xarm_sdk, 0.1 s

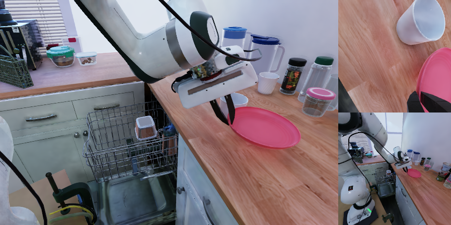R 528 -3 87, 32 -29 -90, 64 -63 43, 7. Camera 114 -257 389, 52 67 -52, 79 -62 -1
arm.set_servo_cartesian([528.3, -3.3, 87.0, 154.3, -0.7, 46.0])
arm.set_gripper_position(74)

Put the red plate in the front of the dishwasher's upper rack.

arm.set_servo_cartesian([514.3, -2.3, 95.6, 155.1, -0.3, 46.3])
arm.set_gripper_position(0)
